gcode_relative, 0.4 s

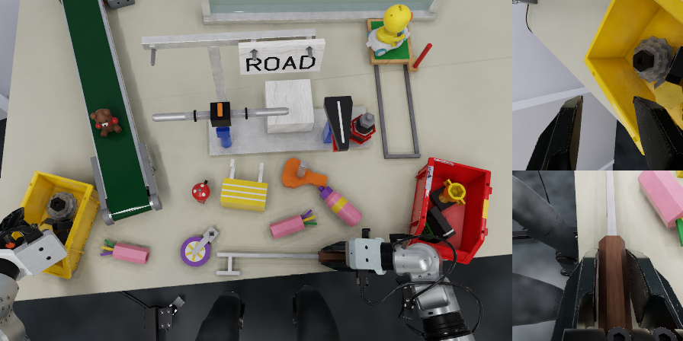R 204 -120 21, 5 86 -50, 100 -3 5, 20. L 262 394 124, 80 7 -60, -57 -24 -78, 36. Camera 138 14 821, 28 0 -96, -2 -100 0

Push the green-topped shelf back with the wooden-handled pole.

T1 G91 G1 X0.4 Y0.9 Z-0.5 A0.2 B-0.3 C0.3 S8.5
T2 G91 G1 X0.0 Y0.0 Z0.0 A0.0 B0.0 C0.0 S36.8
